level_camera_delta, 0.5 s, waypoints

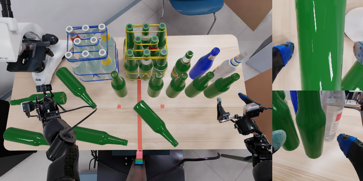R 368 714 150, -25 27 93, 97 0 26, 86. L -457 835 172, -47 80 37, -7 -45 89, 91. Camera 873, -2 97 25, 100 2 0

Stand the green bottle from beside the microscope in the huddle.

R501500499500501501501 L499499501501499500501
